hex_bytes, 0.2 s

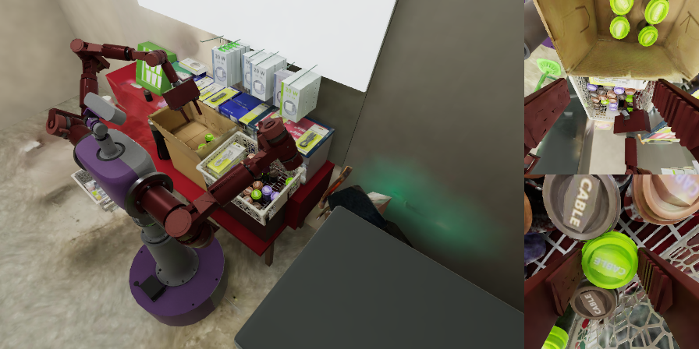R 15 1043 930, 6 100 7, -9 -7 99, 44. L -335 833 1092, 37 88 -29, 63 0 78, 70. Camera 1137, 0 76 65, 100 0 0

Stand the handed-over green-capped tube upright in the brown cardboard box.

80D7E44DF8107FC7FE9FA8008008008008008003E0
